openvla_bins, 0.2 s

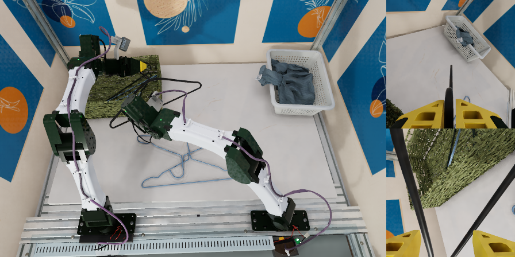R -215 -58 924, -50 -26 83, 57 62 54, 42. L -185 -227 927, 89 -14 43, 46 27 -85, 6. Camera 971, -1 -50 -87

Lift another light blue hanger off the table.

145 137 137 111 137 133 112 126 122 111 137 131 127 0
